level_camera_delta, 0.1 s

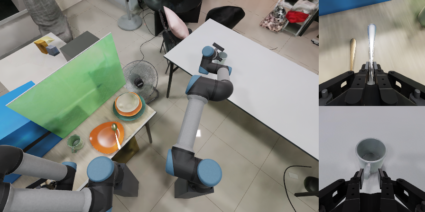R 492 1111 1084, 52 70 48, 68 0 -73, 28. L -618 1149 112, -28 87 41, 82 0 57, 7. Camera 1229, 1 87 49, 100 -1 0

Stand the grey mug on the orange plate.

R500500500500500500499 L501502496500499500493
